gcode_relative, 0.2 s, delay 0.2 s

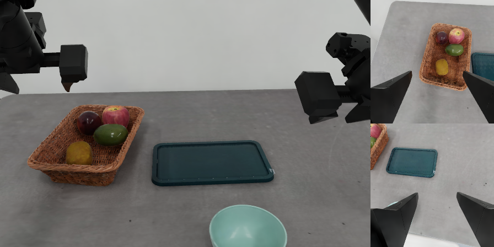R 261 -234 209, 54 17 -83, 16 -98 -9, 64. L 378 261 224, 57 4 -82, 7 -100 0, 86. Camera -210 29 458, 88 -5 -47, -5 -100 0

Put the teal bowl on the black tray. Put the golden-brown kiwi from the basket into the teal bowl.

T1 G91 G1 X-30.8 Y20.1 Z-29.9 A1.5 B5.1 C2.6 S45.4
T2 G91 G1 X6.3 Y-11.6 Z-28.5 A-0.1 B4.8 C1.5 S86.0
